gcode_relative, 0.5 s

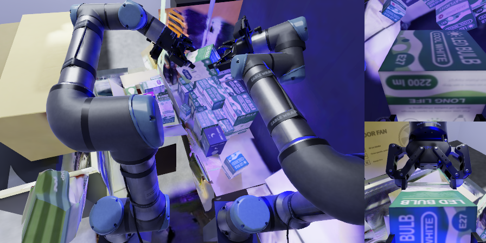R 526 -125 612, 23 79 -58, 96 -28 0, 79. L 540 -68 596, -24 -83 -50, 96 -27 0, 79. Camera -106 10 1135, 55 -3 -84, -1 -100 3

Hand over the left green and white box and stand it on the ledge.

T1 G91 G1 X0.0 Y0.0 Z0.0 A0.0 B0.0 C0.0 S38.3
T2 G91 G1 X0.5 Y0.9 Z-0.2 A0.0 B0.0 C0.0 S87.6
